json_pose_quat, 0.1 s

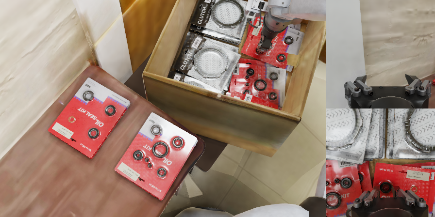R 418 -580 -148, 7 -9 -99, 58 -81 11, 27. L 421 341 152, 94 -23 -27, -24 -97 1, 90. Camera 148 32 857, 28 -22 -94, -61 -79 0
{"right": {"position": [0.418, -0.580, -0.148], "rotation": [0.052, 0.951, 0.303, 0.018], "gripper": 0.027}, "left": {"position": [0.421, 0.341, 0.152], "rotation": [0.077, 0.791, -0.091, 0.601], "gripper": 0.090}}

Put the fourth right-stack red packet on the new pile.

{"right": {"position": [0.420, -0.583, -0.146], "rotation": [0.053, 0.951, 0.303, 0.017], "gripper": 0.014}}
